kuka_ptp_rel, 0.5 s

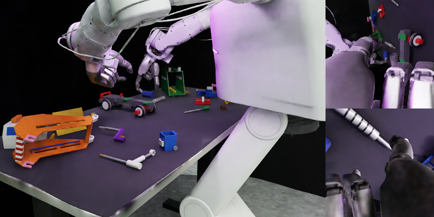R joints 92 -19 -30 45 -80 26 -3, 586 -184 62, -24 -7 -97, -97 3 24, 78, tips -50 -50 203, -49 -141 201, -18 -75 99, 1 -78 91, 19 -87 80. L joints 80 -63 1 90 -37 32 -16, 433 157 182, -39 -81 -45, 74 1 -67, 27, tips -43 78 197, -42 113 197, -17 75 101, 3 76 93, 21 82 84. Camera -227 922 338, 54 -80 -26, -83 -56 0

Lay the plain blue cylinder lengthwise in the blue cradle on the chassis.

R: PTP_REL {A1 0.54, A2 2.29, A3 -3.78, A4 -1.41, A5 -6.23, A6 -2.65, A7 -0.98}
R: GRIP(80.4)
L: GRIP(30.4)
